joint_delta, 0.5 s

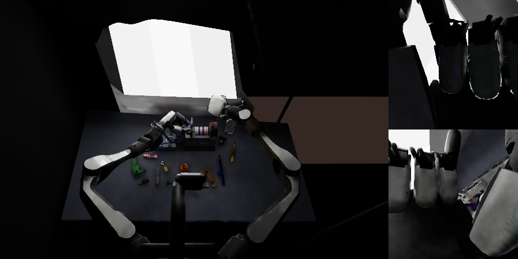R joints -8 -79 101 -114 25 -4, 654 -166 186, 35 -8 -93, -54 -83 -13, 61, tips 28 116 71, 31 32 78, 19 75 5, 35 73 -7, 50 72 -24. L joints 29 -78 87 -19 -25 12, 551 7 170, 2 -99 15, 100 0 -8, 14, tips 39 -96 65, 37 -56 67, 19 -76 8, 34 -74 -5, 46 -74 -24. Camera -130 -3 1137, 57 -1 -82, 0 -100 2

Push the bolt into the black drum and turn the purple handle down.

R398379773519655473506t500499500i500501500 L500500500500500500486t500500500i500501500
